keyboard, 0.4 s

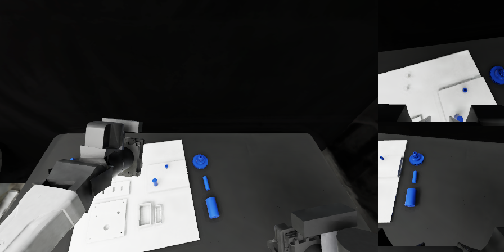R 218 456 41, -12 72 68, 99 1 17, 49. L -156 475 245, 10 73 68, 99 -1 -14, 29. Camera 621, 1 76 65, 100 -2 0

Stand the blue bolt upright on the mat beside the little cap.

R> x1 L> d31 f19 w7 e3
